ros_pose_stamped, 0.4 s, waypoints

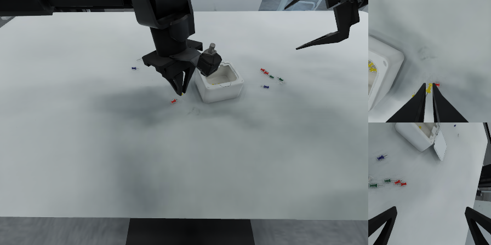R 606 -254 111, 13 74 -66, 61 47 64, 99. L 450 36 50, -16 -15 -98, -68 73 0, 9. Base. Camera 216 23 288, 51 1 -86, 1 -100 -1
right_pose: {position: {x: 0.6063, y: -0.2543, z: 0.1115}, orientation: {x: -0.320, y: -0.853, z: -0.405, w: 0.075}}
right_gripper: {position: 0.0994}
left_pose: {position: {x: 0.4495, y: 0.0360, z: 0.0495}, orientation: {x: 0.365, y: -0.924, z: 0.038, w: 0.103}}
left_gripper: {position: 0.0094}
base: {forward: 0.0000, left: 0.0000, turn_left: 0.000}

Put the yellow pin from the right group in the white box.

right_pose: {position: {x: 0.6063, y: -0.2536, z: 0.1115}, orientation: {x: -0.314, y: -0.853, z: -0.408, w: 0.080}}
right_gripper: {position: 0.1000}
left_pose: {position: {x: 0.4698, y: 0.0082, z: 0.0803}, orientation: {x: 0.467, y: -0.877, z: 0.054, w: 0.097}}
left_gripper: {position: 0.0000}
